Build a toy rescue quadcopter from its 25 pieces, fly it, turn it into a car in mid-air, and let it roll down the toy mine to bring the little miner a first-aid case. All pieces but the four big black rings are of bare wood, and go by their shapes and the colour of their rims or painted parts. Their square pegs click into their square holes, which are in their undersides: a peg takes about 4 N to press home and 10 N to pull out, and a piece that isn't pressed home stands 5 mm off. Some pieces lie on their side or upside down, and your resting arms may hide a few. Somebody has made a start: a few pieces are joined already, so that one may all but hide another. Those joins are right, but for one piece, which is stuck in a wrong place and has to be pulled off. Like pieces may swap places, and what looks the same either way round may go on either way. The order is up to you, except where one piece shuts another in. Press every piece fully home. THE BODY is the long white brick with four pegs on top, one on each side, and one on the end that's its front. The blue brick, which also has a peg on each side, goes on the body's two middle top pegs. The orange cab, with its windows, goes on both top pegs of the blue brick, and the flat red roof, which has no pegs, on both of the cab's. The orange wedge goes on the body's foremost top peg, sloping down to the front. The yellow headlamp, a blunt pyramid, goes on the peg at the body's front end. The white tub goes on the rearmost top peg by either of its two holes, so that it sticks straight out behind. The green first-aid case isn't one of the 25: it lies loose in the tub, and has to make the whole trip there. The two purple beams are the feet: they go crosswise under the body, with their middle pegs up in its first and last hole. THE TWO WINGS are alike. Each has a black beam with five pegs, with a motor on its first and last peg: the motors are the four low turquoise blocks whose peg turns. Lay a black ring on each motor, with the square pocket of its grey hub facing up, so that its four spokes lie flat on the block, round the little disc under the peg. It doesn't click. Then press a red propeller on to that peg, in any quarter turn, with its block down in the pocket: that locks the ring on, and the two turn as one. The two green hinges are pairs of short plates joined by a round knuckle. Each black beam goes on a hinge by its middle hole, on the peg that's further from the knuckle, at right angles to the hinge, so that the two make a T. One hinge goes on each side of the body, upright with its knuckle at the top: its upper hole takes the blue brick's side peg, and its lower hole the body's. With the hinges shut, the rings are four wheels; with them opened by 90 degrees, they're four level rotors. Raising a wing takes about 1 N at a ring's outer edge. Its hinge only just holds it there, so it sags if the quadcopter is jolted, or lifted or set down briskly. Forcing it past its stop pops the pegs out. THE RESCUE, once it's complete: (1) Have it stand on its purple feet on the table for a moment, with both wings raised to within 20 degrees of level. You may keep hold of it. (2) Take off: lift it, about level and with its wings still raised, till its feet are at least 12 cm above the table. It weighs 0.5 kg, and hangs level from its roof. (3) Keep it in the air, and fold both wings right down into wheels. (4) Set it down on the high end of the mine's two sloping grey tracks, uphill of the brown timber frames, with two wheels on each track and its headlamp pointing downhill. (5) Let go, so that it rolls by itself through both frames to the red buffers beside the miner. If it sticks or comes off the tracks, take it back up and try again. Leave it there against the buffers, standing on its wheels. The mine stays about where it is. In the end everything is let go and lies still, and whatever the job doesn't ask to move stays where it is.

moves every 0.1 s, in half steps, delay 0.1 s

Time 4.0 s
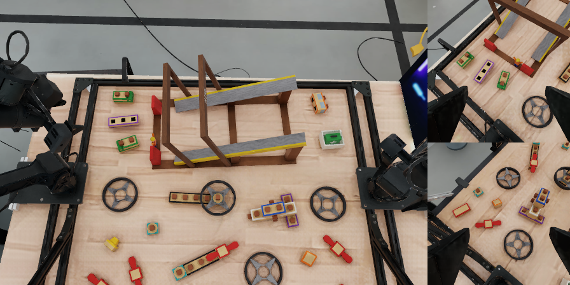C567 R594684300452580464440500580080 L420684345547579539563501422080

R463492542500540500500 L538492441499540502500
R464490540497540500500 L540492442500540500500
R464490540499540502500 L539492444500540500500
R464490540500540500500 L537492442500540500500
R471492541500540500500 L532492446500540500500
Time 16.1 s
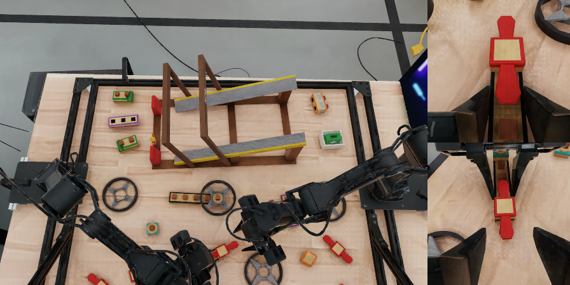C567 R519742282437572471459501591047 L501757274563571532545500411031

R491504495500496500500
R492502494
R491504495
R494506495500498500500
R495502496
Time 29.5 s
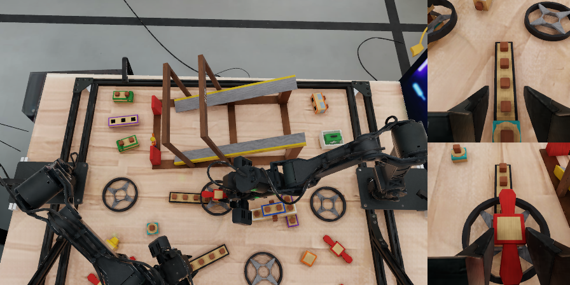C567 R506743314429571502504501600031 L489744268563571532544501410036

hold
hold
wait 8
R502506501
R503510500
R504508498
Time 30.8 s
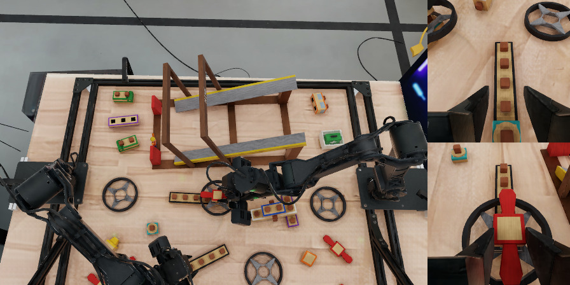C567 R505744314429571502504501600031 L489744268563571532544501410036

R501508498
R501512498
R503508500
R502508501
R503512500
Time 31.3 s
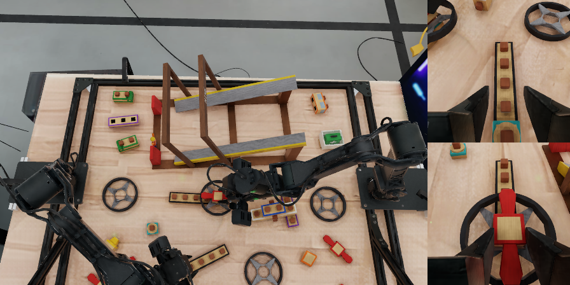C567 R506746314429571502504501600031 L489744268563571532544501410036

R501508498
R503506500
R503504500
R502504501
R503506500
R504506498
R503504500
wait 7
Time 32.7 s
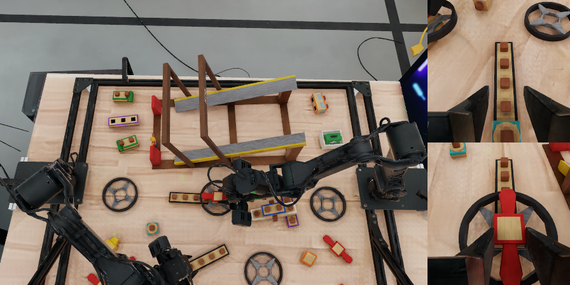C567 R506746314429570502504501600031 L489744268563571532544501410036

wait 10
R503506500
R504512501
R506518499
R506518502
R504514501
R504512501
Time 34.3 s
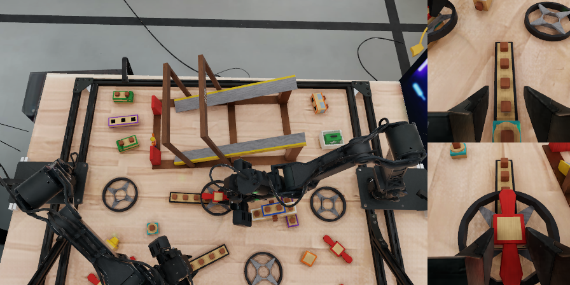C567 R506747314427568502504501600031 L489744268563571532544501410035

R497494500
R490480500
R492484501
R497494500
R497494500
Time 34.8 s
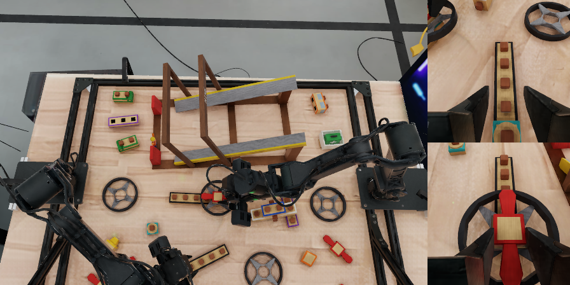C567 R506747314430571502504501600031 L489744268563571532544501410035

R496494499
R498496499
R496492499
R497494500
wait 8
R500500500503500500516 L472500508490498512510
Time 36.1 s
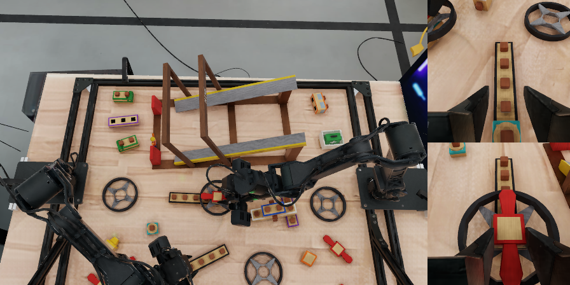C567 R505747314430571502504501600031 L489744268563571532544501410035

R501502498501500498516 L440502516480496525510
R500498500500500500513 L454502511483496517507
R512490502 L453504510485496518500
R524480499 L442500514480494525500
R516484500 L455500510485496518500
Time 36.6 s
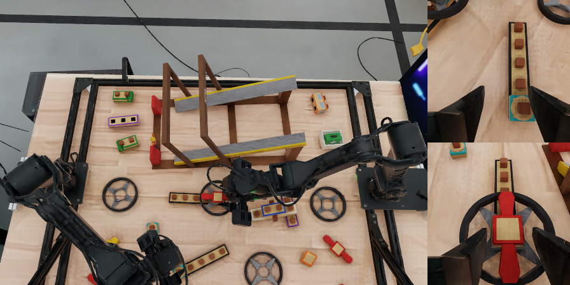C567 R507744314429571502504500600045 L477743271548585522549495413045

R525484495501498493500 L451502512486494520500
R543476489501496486500 L439502514481492526500
R548478485502492476500 L426504517476488532500
R547490481503490468500 L424508517478486533500
R545494480502490463500 L426506517479486532500
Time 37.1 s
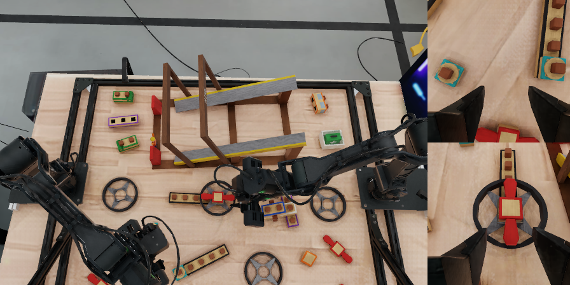C567 R516740311441581500499499600045 L462743275527596511558493418045

R543492479504490464500 L426508517479486532500
R543492479504488464500 L428510518479484532500
R544494482504490464500 L428512518477484531500
R527496486501494477500 L455506510486490520500
R522494489500496482500 L461506509489492517500
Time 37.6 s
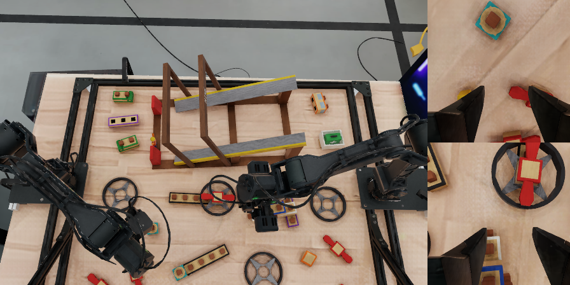C567 R526738307466594499490498600045 L445745279502600496569496428045

R526496488502494478500 L458506510488490518500
R526494488502494478500 L455508510486490520500
R520500491501496486500 L473506504493494512500
R512498492500496490500 L479504506495494509500
R512498495500496490500 L478502505494494511500
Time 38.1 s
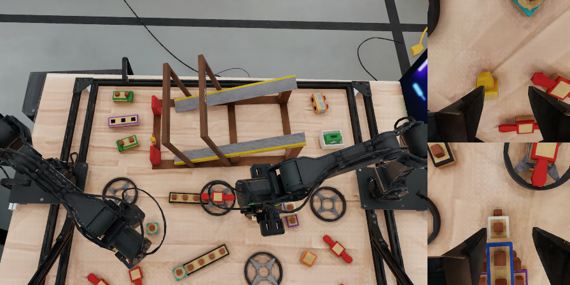C567 R531737305479598498487499599045 L438746281492599488574498433045

R515496494502498488500 L476504506494494511500
R511498496500498490500 L482502503494496508500
R508500496501498493500 L485502503495496506500
R508500496502498494500 L487502503495496506500
R505498497501498496500 L487502503496498505500
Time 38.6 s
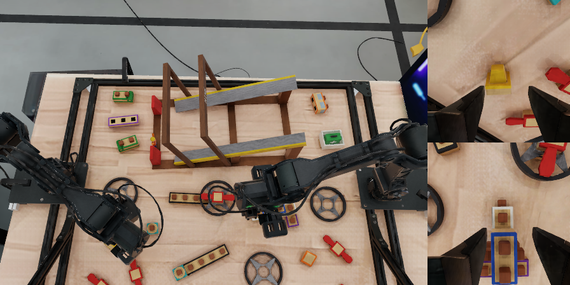C567 R534736303487599498485500599045 L434746282486598483577500436045

R508500496501498493500 L487502503496498505500
R505498497 L487502503498498506500
R504498498501500496500 L490500502
L493500502
hold
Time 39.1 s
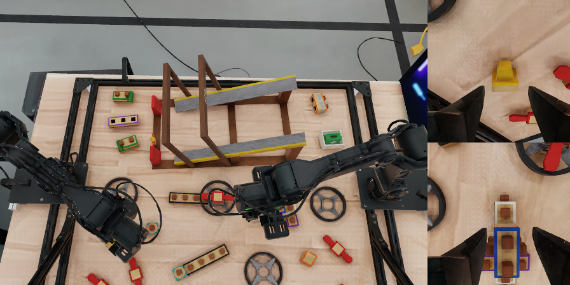C567 R535736303491600499484500599045 L432747282483597481578501437045

hold
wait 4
R497518500 L498516496497496500500
R497536500 L496530492497492500500
R497548497 L495538491497492500500
R496548499 L495538491499492502500
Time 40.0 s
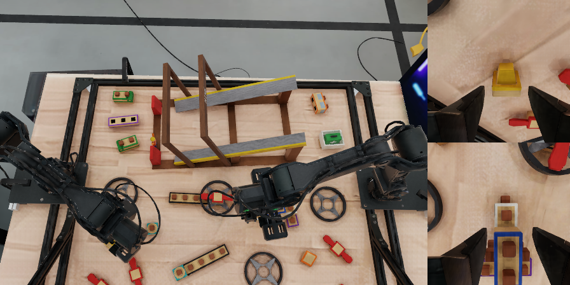C567 R534742303491600499484500599045 L431751281484596479580500440045

R494546501 L497524495
R497546500 L500506497
R496546499 L503500497498500499468
R497546500 L500500500500502500468
R499530502 L500480500501502498478
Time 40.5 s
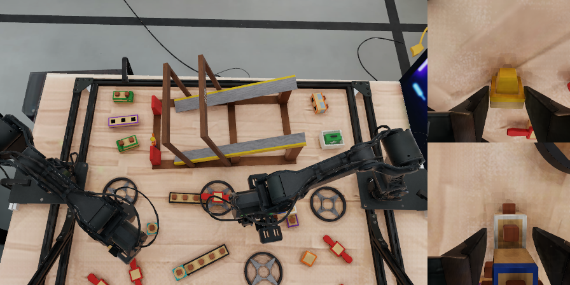C567 R533753302491600499484500599045 L431754280484596478581500442031

R502512501 L502460501501502496483
R500500500498498499468 L516454500501508486483
R501500498498498499468 L527462502499512476483
R498478499499500502478 L537466499500516466490
R500454497499500504483 L540468499502518463490
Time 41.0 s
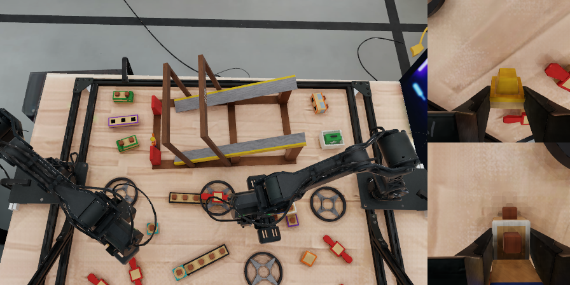C567 R533754303491600498484500599031 L434746280494598479577491437031

R488448490496500517483 L541470500505520463490
R480456483493502528483 L541468500505518463490
R475462480490502534490 L540468499505516463490
R477462478491500536490 L541468498506514461490
R475464477489500538490 L541470500508514462490
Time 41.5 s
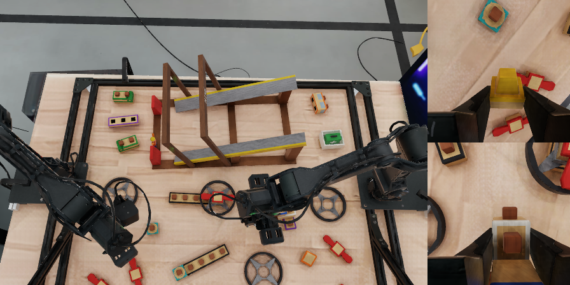C567 R530743299472596493484502599031 L444738280522596481560472425031

R475464477488500537490 L541468500508514462490
R474462478488502537490 L540468499507512464490
R474462478488502537490 L540468499508510465490
R475462477486500535490 L538470501511508465490
R475464477486498535490 L540470502511506465490
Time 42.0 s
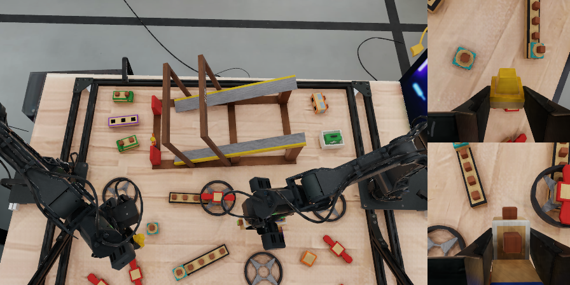C567 R522734293441579484484508598031 L455730280551585484539461417031

R474462478485500537490 L540468502511506465490
R477464478485500537490 L540468499512504466490
R475460477485498537490 L538468501512502466490
R475462480486498535490 L540468502511500468490
R475460477483498536490 L540468502511500468490
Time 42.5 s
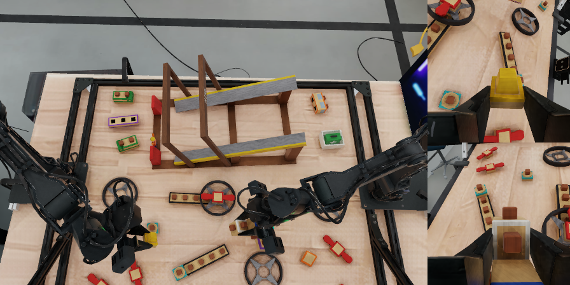C567 R515725287420554475480515597031 L465722280573567490524460412031

R478464477485498534490 L540468499513500469490
R478464477485498534490 L538468501513496472490
R475460480483498536490 L538470501513494472490
R477462478482496534490 L538468501511494471490
R477460478482496534490 L538468501512494473490
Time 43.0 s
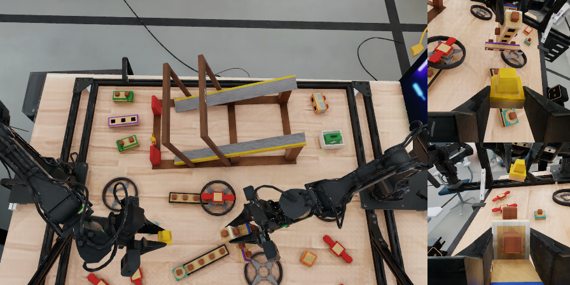C567 R509716282408524468473522594031 L475714280588547498516464408031

R478460477482496534490 L538468501513490475490
R477462478482496534490 L538466501510488475490
R485474487489498522490 L538468501510488475490
R495490496496500507490 L540466502509488476490
L538468501509486479490
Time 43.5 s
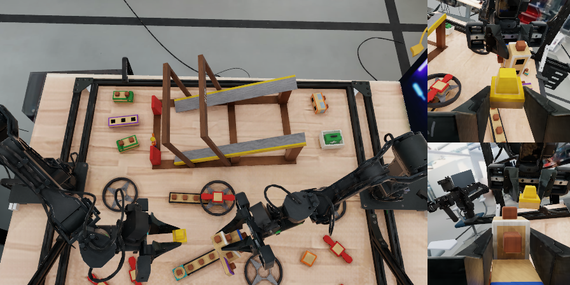C567 R505709277407500464465526590031 L485707280596527509517470406031

L537468502509484479490
L538468501508484481490
L538468501507482482490
L523480501503490490490
L518480500503490490490
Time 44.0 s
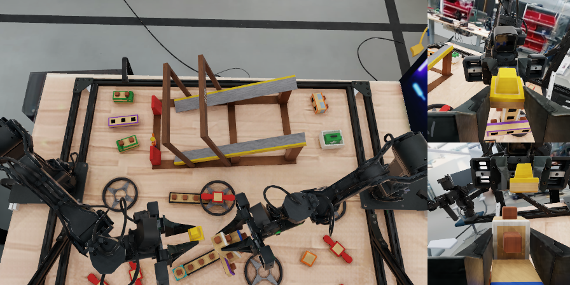C567 R505709277407501464466526590031 L494700281597511523525473407031

L521482499503490490490
L524480499503488490490
L514488501501492496490
L512490502500494497490
L510492500503494497490
